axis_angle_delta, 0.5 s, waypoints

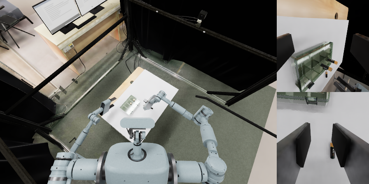R 545 -70 107, 22 27 -94, 82 -57 2, 32. L 562 260 129, 67 -45 -59, 48 -34 81, 87. Camera 61 -11 1350, 45 1 -89, 2 -100 -1

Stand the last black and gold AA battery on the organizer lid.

right position: 0.6 -5.9 -6.2; rotation: -0.80 0.60 0.05 25.5; gripper: 3.2
left position: 0.0 0.0 0.0; gripper: 8.8
